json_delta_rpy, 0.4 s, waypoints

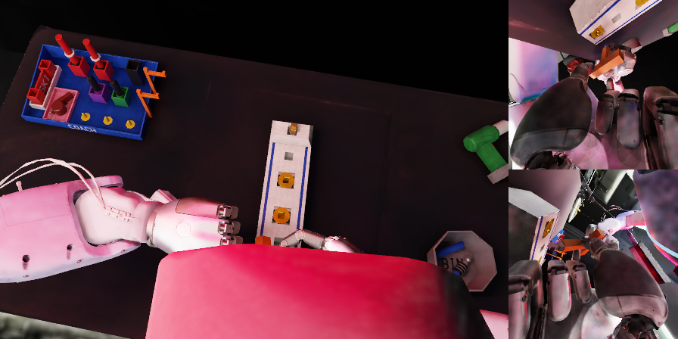R 263 6 110, -12 96 -24, -98 -7 21, 11, tips -47 -79 195, -45 -98 196, -28 -75 101, -8 -76 93, 11 -84 84. L 257 47 144, -1 -71 -70, 20 -69 70, 39, tips -51 71 197, -48 119 196, -28 79 96, -7 80 91, 13 87 82. Camera 172 37 790, 34 4 -94, 13 -99 0

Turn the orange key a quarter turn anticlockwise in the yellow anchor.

{"right": {"position": {"x": -0.2, "y": 0.1, "z": 0.2}, "grip": 0.00, "thumb": {"thumb_x": -0.2, "thumb_y": 0.3, "thumb_z": 0.2}, "index": {"index_x": -0.1, "index_y": -0.4, "index_z": 0.2}}, "left": {"position": {"x": 2.3, "y": -3.3, "z": -5.0}, "rotation": {"roll": -0.1, "pitch": -0.1, "yaw": 0.1}, "grip": 0.33, "thumb": {"thumb_x": 1.5, "thumb_y": 3.2, "thumb_z": -0.8}, "index": {"index_x": 0.3, "index_y": -0.9, "index_z": -0.2}, "ring": {"ring_x": 0.0, "ring_y": 0.0, "ring_z": 0.1}}}
